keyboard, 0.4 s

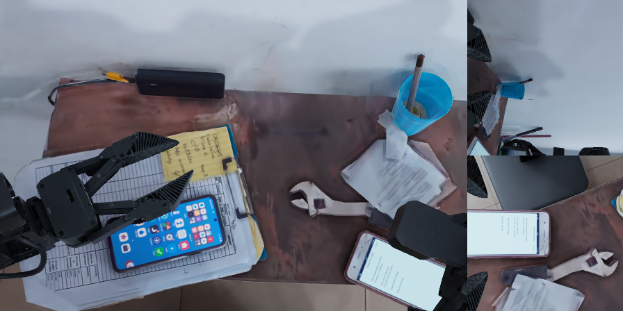R 250 729 73, -14 99 9, 41 -2 91, 91. L -64 617 200, 89 7 45, 45 0 -89, 40. Camera 775, 0 95 32, 100 0 0

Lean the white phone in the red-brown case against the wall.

R> a3 f26 w4 j1 x1
